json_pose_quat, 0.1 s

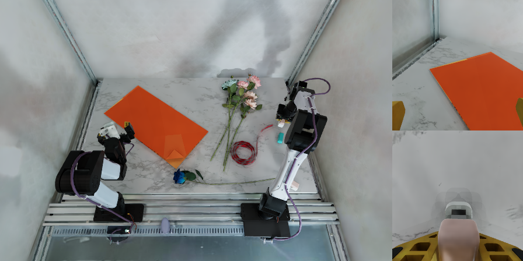R 450 -465 42, 14 -1 -99, -31 -95 -3, 22. L 353 353 124, 94 30 -16, 32 -94 13, 93. Camera -162 -8 967, 51 -1 -86, -1 -100 1
{"right": {"position": [0.450, -0.465, 0.042], "rotation": [0.006, -0.985, 0.160, -0.069], "gripper": 0.022}, "left": {"position": [0.353, 0.353, 0.124], "rotation": [0.060, -0.742, -0.166, -0.646], "gripper": 0.093}}

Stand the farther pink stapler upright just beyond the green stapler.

{"right": {"position": [0.456, -0.465, 0.034], "rotation": [-0.012, -0.983, 0.170, -0.073], "gripper": 0.000}, "left": {"rotation": [0.060, -0.742, -0.166, -0.647]}}
